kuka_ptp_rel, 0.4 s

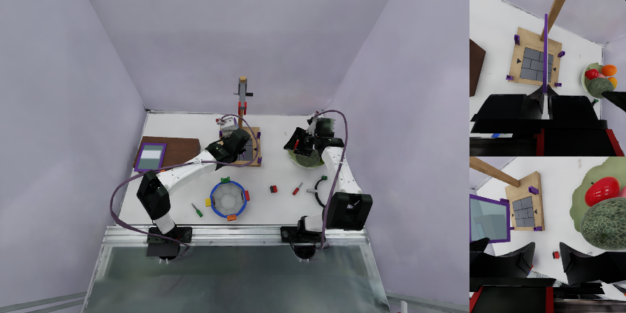R joints -5 83 72 -41 -22 18, 359 -263 199, 59 32 -74, -10 -88 -46, 60. L joints -50 99 86 -27 -34 -50, 365 -7 221, 83 -13 -55, 9 -93 36, 6. Camera -132 25 973, 50 -2 -87, -1 -100 2

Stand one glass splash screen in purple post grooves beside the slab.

R: GRIP(60.4)
L: PTP_REL {A1 -4.13, A2 14.89, A3 21.36, A4 -9.80, A5 -5.42, A6 6.05}
L: GRIP(0.0)
